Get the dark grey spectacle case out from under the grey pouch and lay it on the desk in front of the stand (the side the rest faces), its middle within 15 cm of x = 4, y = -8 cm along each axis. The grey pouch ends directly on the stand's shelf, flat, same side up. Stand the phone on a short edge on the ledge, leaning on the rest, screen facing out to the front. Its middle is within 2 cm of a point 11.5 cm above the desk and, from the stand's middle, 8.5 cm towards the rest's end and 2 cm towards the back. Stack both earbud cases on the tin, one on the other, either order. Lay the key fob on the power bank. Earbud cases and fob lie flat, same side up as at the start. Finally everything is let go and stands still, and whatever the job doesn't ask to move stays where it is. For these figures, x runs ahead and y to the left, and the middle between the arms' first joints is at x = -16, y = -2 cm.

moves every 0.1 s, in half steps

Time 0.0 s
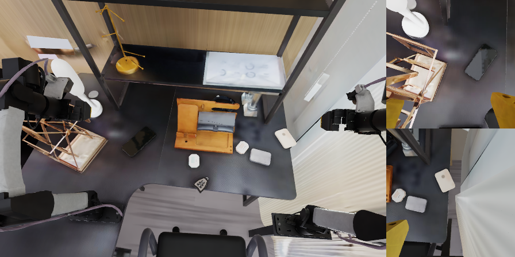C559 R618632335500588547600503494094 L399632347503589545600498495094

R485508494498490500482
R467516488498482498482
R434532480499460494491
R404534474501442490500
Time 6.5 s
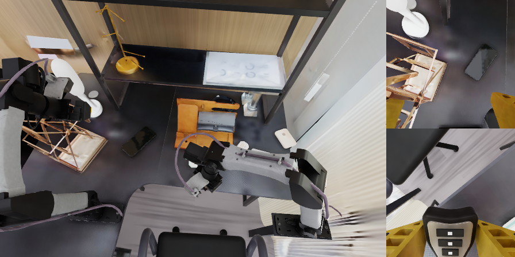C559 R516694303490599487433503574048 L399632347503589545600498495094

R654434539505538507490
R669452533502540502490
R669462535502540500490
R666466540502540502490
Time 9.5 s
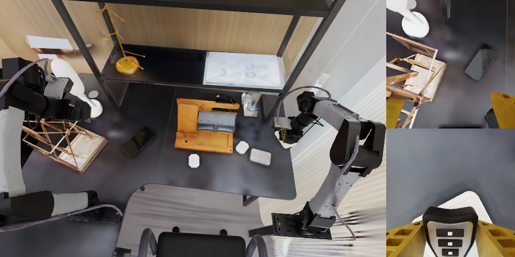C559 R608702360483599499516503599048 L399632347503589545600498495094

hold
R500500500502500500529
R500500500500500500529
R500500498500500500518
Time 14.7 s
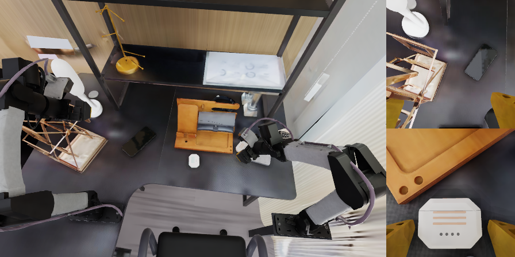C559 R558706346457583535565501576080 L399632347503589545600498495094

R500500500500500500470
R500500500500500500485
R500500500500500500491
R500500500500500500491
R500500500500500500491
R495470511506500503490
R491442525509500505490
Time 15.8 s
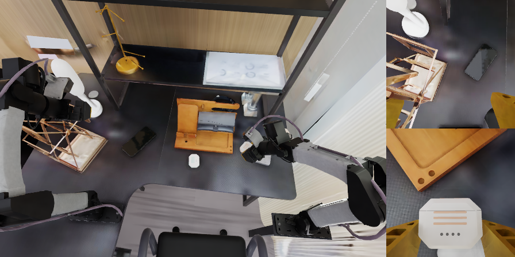C559 R562696341459584535569503572060 L399632347503589545600498495094

R604454456506550499490
R600482458502550496490
R567516482502536496490
R543542493500524496490
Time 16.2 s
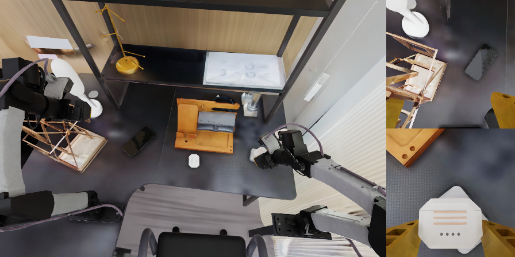C559 R574695334467584542581503558060 L399632347503589545600498495094

R526542503502514496490
R519530506502510496490
R515514512504508498490
R514506514506508499490
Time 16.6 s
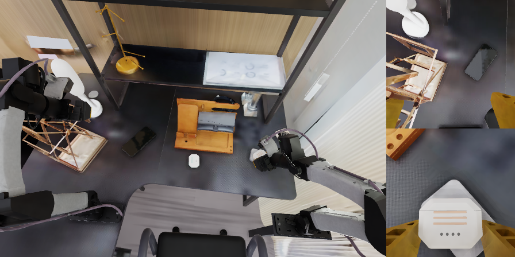C559 R575701334468584544583502556060 L399632347503589545600498495094

R515502510504508498490
R515498508502506498490
R515496510502506496490
R513496510502506496490
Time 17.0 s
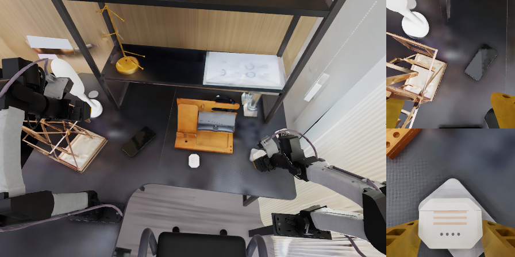C559 R575702334468584545583502555060 L399632347503589545600498495094

R513494510502506498490
R511494509502506498490
R507494507
R503494506
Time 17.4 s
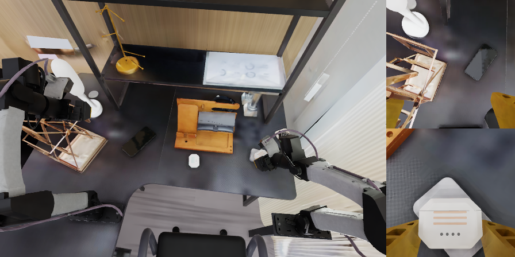C559 R577702334470584545584501554060 L399632347503589545600498495094

R502494504
R500494504
R500494504
R498494504
R498494504
R498494504
R498494504
R498494504
R498494504
R498494504
R498494504
R498494504
R498496504
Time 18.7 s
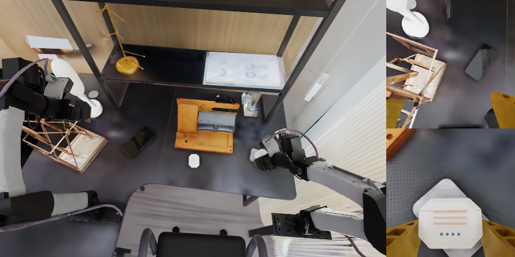C559 R577702335470584546585501553060 L399632347503589545600498495094

R500498502
hold
hold
R500500500500500500522
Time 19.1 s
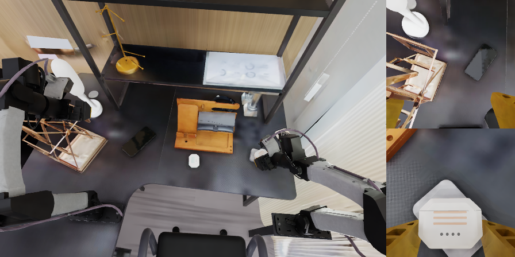C559 R577702335470584546585501553063 L399632347503589545600498495094

R500500500500500500522
R500500500500500500513
hold
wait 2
R500472504506498501500
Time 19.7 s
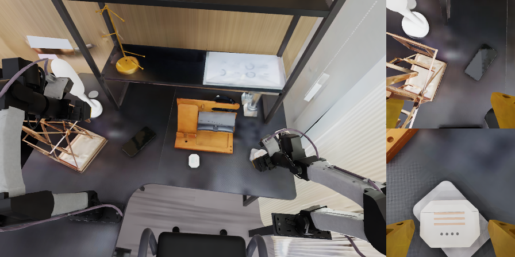C559 R577701335470584546585501553080 L399632347503589545600498495094

R499442512512498501500
R488420501510500501494
R478418485502502500494
R430442477492514499500
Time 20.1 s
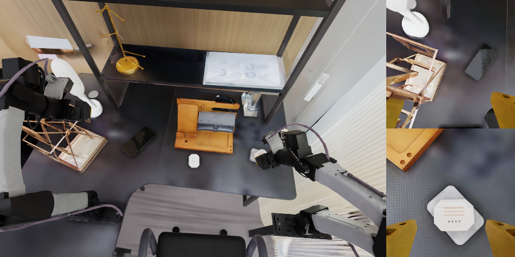C559 R574689333470583547585500553075 L399632347503589545600498495094

R387460484488524499500
R358474489484540498500
R356488493480552496500
R351494498483560494500
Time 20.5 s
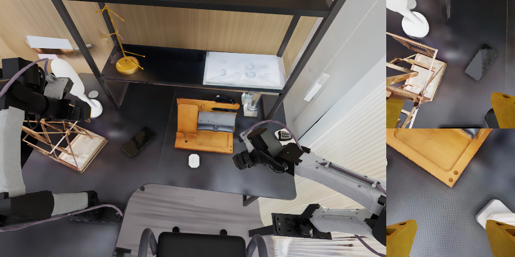C559 R548683329476588540589503546075 L399632347503589545600498495094

R347496502485562494500
R342504503488562497500
R339512503490560497500
R345520499490556497500
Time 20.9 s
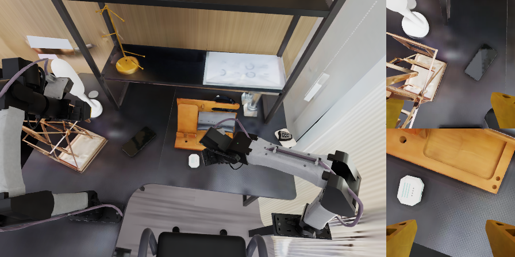C559 R520682328491593535597500523075 L399632347503589545600498495094

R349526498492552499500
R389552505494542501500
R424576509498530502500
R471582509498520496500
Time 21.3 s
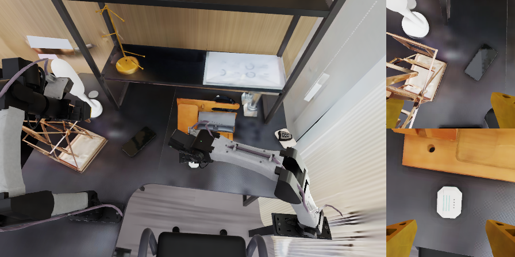C559 R502687329496595532600502504075 L399632347503589545600498495094

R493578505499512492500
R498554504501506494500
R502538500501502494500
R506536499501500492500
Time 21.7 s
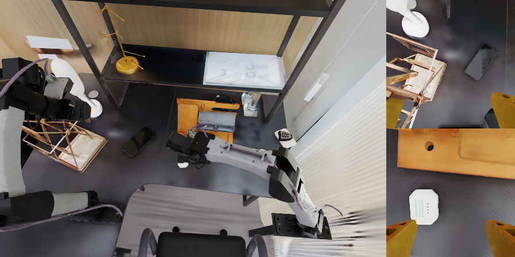C559 R500691330496595532600504501075 L399632347503589545600498495094

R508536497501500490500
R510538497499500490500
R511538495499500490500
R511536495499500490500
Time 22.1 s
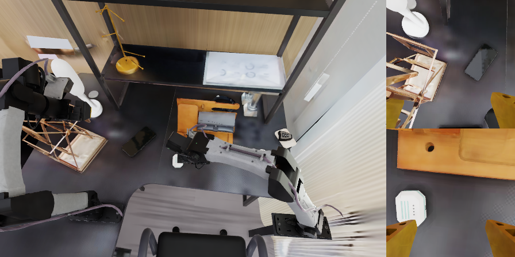C559 R500693331497595533600503501075 L399632347503589545600498495094

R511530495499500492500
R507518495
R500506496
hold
